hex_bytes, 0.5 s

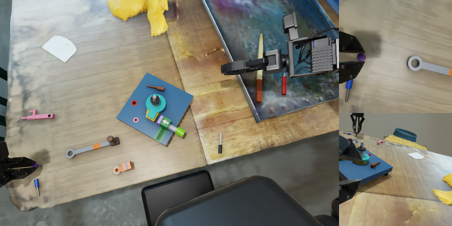R 187 538 329, -87 48 10, 49 82 31, 35. L -480 667 25, 21 97 12, 49 0 -87, 15. Camera 709, 0 95 32, 100 0 0

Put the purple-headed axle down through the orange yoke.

800800800800800800A8586D80A663800800800FFF
